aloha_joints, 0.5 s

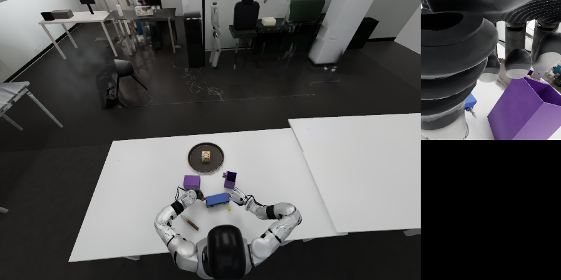R joints -89 -73 132 -36 -27 34 -16, 291 -102 91, 37 -5 -93, -54 -82 -17, 39, tips -9 -75 133, -9 -127 132, 4 -79 86, 19 -84 84, 33 -87 74. L joints -58 49 -71 -1 -45 55 -7, 315 81 41, -33 -58 -75, 85 16 -50, 13, tips -10 83 132, -12 109 132, -1 79 85, 14 83 83, 28 83 77. Camera -73 42 1062, 64 -2 -77, -6 -100 -2
[-1.009, 0.849, -1.235, -0.019, -0.781, 0.956, -0.123, 0.15, -0.010, 0.083, 0.132, -0.012, 0.109, 0.132, -0.001, 0.079, 0.085, 0.014, 0.083, 0.083, 0.028, 0.083, 0.077, -1.550, -1.272, 2.296, -0.633, -0.466, 0.592, -0.274, 0.46, -0.009, -0.075, 0.133, -0.009, -0.127, 0.132, 0.004, -0.079, 0.086, 0.019, -0.084, 0.084, 0.033, -0.087, 0.074]

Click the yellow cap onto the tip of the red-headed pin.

[-1.008, 0.849, -1.235, -0.019, -0.781, 0.956, -0.123, 0.00, -0.010, 0.083, 0.132, -0.012, 0.109, 0.132, -0.001, 0.079, 0.085, 0.014, 0.083, 0.083, 0.028, 0.083, 0.077, -1.370, -1.323, 2.360, -0.619, -1.069, 0.618, -0.257, 0.45, -0.009, -0.075, 0.133, -0.009, -0.127, 0.132, 0.004, -0.079, 0.086, 0.019, -0.084, 0.084, 0.033, -0.087, 0.074]
